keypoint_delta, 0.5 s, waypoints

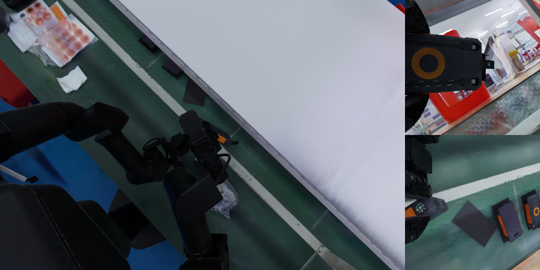R -16 728 131, -15 83 53, 89 -12 44, 25. L 25 799 139, 89 -13 44, -14 83 53, 85. Camera 944, 0 99 14, 100 0 0

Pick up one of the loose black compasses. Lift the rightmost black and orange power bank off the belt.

R501498499522497511478503489 L500500500505467478494536523
